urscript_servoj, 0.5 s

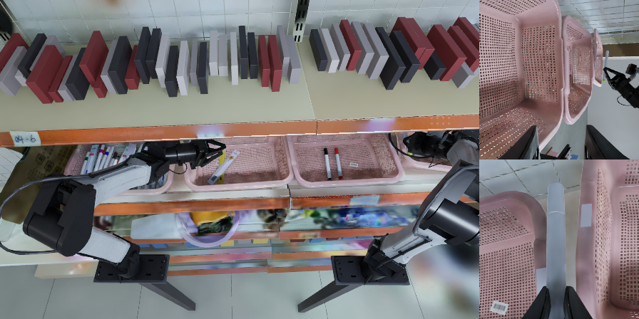R joints -37 90 62 -27 -32 -17, 367 -511 142, 71 14 -69, -5 -97 -25, 11. L joints -24 83 42 13 40 -65, 314 93 168, 36 -86 -36, 3 -37 93, 31. Camera -178 20 867, 55 1 -84, 1 -100 -1
servoj([-0.6401, 1.5693, 1.0874, -0.4690, -0.5663, -0.2937]) # right
rq_move(226) # right
servoj([-0.4189, 1.4464, 0.7346, 0.2256, 0.6932, -1.1291]) # left
rq_move(174) # left

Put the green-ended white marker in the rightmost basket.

servoj([-0.7315, 1.7292, 1.2002, -0.4016, -0.5288, -0.4200]) # right
rq_move(254) # right
servoj([-0.4127, 1.4363, 0.7293, 0.2182, 0.6973, -1.1248]) # left
rq_move(173) # left
